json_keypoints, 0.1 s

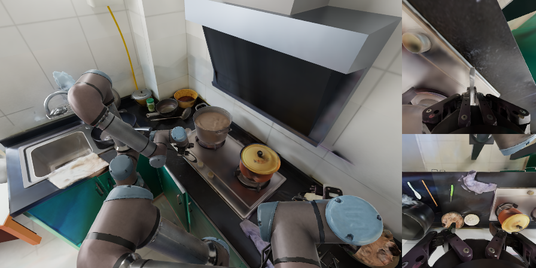R 371 -421 405, 46 -1 -89, 1 100 0, 87. L 405 372 54, 32 36 -88, -74 68 1, 10. Camera -48 -361 999, 45 56 -69, 78 -63 0
{"right": {"points": [316.2, -420.3, 511.8, 370.4, -474.5, 405.0, 371.6, -367.3, 405.0]}, "left": {"points": [366.8, 329.3, 159.1, 394.2, 382.4, 54.0, 416.6, 361.8, 53.8]}}

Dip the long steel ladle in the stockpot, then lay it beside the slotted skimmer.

{"left": {"points": [367.3, 328.9, 163.9, 398.1, 378.7, 58.7, 413.1, 365.4, 58.8]}}
